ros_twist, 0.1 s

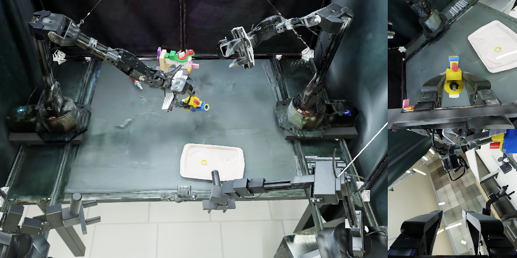R 48 -167 290, -79 62 6, -35 -36 -87, 31. L -2 -34 138, -3 -78 -62, -83 37 -43, 34. Camera -883 -16 1017, 65 -2 -76, -2 -100 0

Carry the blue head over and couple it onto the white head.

right_twist: {linear: {x: 0.000, y: 0.000, z: 0.000}, angular: {x: 0.00, y: 0.00, z: 0.00}}
right_gripper: {position: 0.032}
left_twist: {linear: {x: 0.022, y: -0.022, z: 0.065}, angular: {x: -0.63, y: -0.33, z: -0.13}}
left_gripper: {position: 0.000}
